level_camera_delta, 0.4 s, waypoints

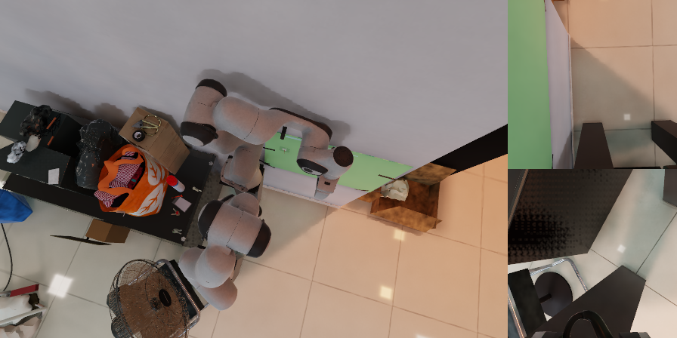R -99 1387 108, -35 91 -20, 90 39 21, 29. L 279 1066 287, -1 100 1, -29 1 -96, 78. Camera 1561, 0 96 29, 100 0 0

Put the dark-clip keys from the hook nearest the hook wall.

R367538568490471479497
